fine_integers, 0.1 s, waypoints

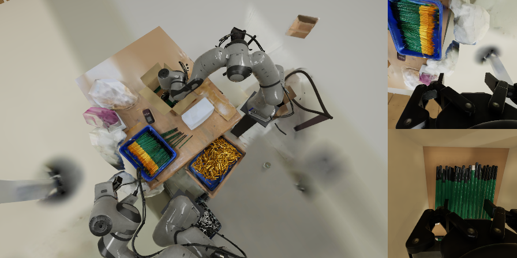R 561 -112 25, 0 1 -100, 7 100 1, 79. L 346 537 386, 45 -2 -89, -1 100 -3, 89. Camera 60 229 1330, 15 -19 -97, -78 -62 0
56053,-11157,2487,1076,31369,110,7929,34622,53712,38629,-215,26725,-342,8860

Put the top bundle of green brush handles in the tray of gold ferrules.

55941,-11215,2525,1181,31388,66,7989,34622,53710,38630,-215,26725,-342,8861
